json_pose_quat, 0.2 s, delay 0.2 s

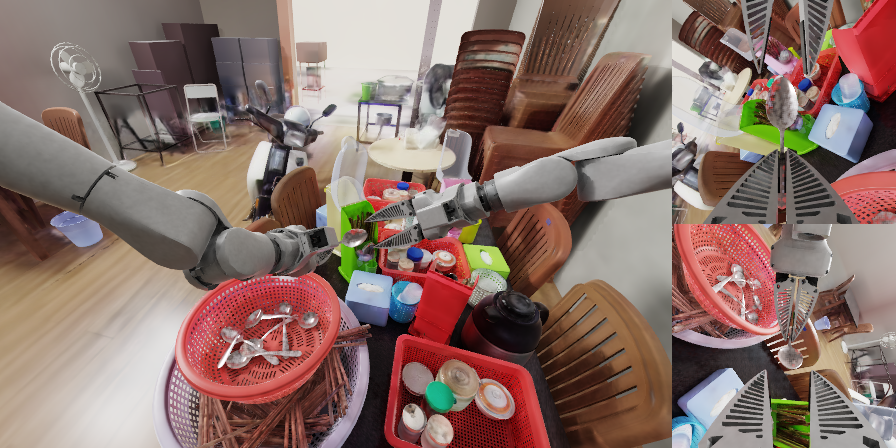R 566 -66 354, 34 73 -59, 57 34 75, 53. L 568 50 305, 74 -38 -56, -67 -30 -68, 7. Base. Camera 53 25 746, 81 1 -58, 1 -100 1
{"right": {"position": [0.566, -0.066, 0.354], "rotation": [0.011, 0.357, 0.818, 0.451], "gripper": 0.053}, "left": {"position": [0.568, 0.050, 0.305], "rotation": [0.111, -0.666, 0.580, -0.456], "gripper": 0.007}, "base": [0.000, 0.000, 0.000]}

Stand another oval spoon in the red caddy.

{"right": {"position": [0.564, -0.067, 0.357], "rotation": [0.002, 0.374, 0.807, 0.457], "gripper": 0.055}, "left": {"position": [0.570, 0.043, 0.307], "rotation": [0.112, -0.656, 0.589, -0.459], "gripper": 0.000}, "base": [0.000, 0.000, 0.001]}
